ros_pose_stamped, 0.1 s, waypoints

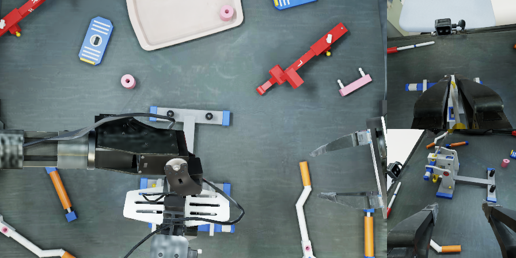R -45 -209 185, -16 91 -39, 99 17 -1, 58. L -148 18 169, -67 0 -74, 4 100 -4, 3. Camera 3 6 871, 3 -2 -100, 0 -100 2
right_pose: {position: {x: -0.0453, y: -0.2091, z: 0.1853}, orientation: {x: -0.540, y: -0.634, z: -0.354, w: 0.425}}
right_gripper: {position: 0.0584}
left_pose: {position: {x: -0.1483, y: 0.0176, z: 0.1693}, orientation: {x: -0.025, y: -0.932, z: 0.010, w: 0.360}}
left_gripper: {position: 0.0028}

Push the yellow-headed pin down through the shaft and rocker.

right_pose: {position: {x: -0.0455, y: -0.2097, z: 0.1843}, orientation: {x: -0.539, y: -0.633, z: -0.353, w: 0.429}}
right_gripper: {position: 0.0592}
left_pose: {position: {x: -0.1482, y: 0.0135, z: 0.1790}, orientation: {x: -0.028, y: -0.933, z: 0.023, w: 0.359}}
left_gripper: {position: 0.0022}
